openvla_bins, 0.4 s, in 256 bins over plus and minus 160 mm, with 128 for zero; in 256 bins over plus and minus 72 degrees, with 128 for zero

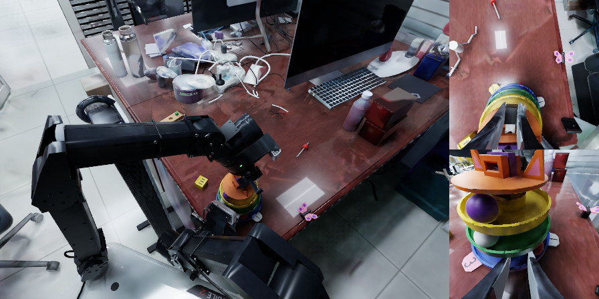R 21 190 675, 56 -41 72, 81 45 -38, 25. L 75 71 648, 46 39 80, 42 70 -58, 18. Camera 654, 0 -66 -75

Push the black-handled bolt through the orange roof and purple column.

128 128 128 128 128 128 70 123 126 125 130 130 126 0
